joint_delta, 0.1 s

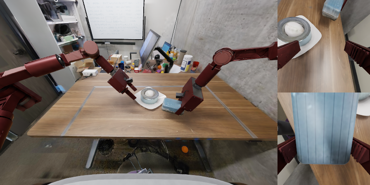R joints 46 63 -41 -100 134 57 -20, 419 -222 109, 9 24 -97, 93 -36 0, 77. L joints -11 67 -4 -83 -128 68 30, 494 31 153, -15 -66 -74, -98 2 18, 91. Base. Camera 58 1 513, 77 0 -63, 0 -100 -1

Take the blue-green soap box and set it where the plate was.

R471558534535511500500487 L490524492480517493534501 B500500500
